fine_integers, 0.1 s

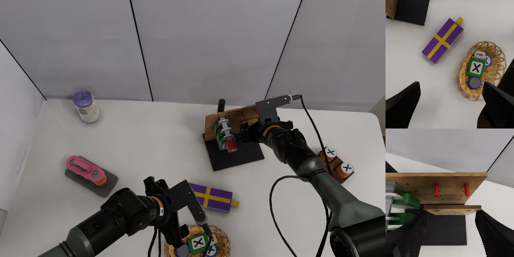R 511 -145 143, 62 19 -76, 29 -96 0, 65. L 242 61 197, 23 -30 -92, -87 -50 -5, 86. Camera 76 8 942, 46 3 -89, 5 -100 -1
51126,-14533,14342,-28191,-4224,-10450,6509,24178,6110,19658,25420,-14873,5383,8582

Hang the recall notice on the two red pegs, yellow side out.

51111,-14531,14668,-28160,-4034,-10525,2489,24181,6110,19660,25413,-14870,5409,8640
